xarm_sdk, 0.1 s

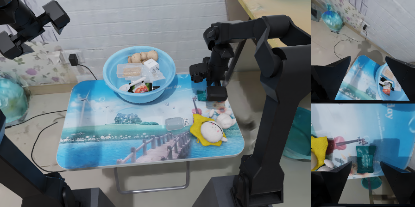R 361 -223 32, 0 0 -100, 99 -15 0, 71. L 430 294 236, 55 9 -83, 51 -82 25, 86. Camera -97 9 578, 61 -4 -79, -8 -100 -1
right.set_servo_cartesian([360.7, -222.7, 32.5, -179.8, 0.3, 81.1])
right.set_gripper_position(707)
left.set_servo_cartesian([430.0, 294.3, 236.4, 163.1, -30.1, 40.4])
left.set_gripper_position(847)

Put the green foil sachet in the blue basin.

right.set_servo_cartesian([359.6, -223.2, 12.9, -179.7, 0.3, 81.0])
right.set_gripper_position(710)
left.set_servo_cartesian([430.0, 294.3, 236.6, 163.1, -30.1, 40.3])
left.set_gripper_position(850)
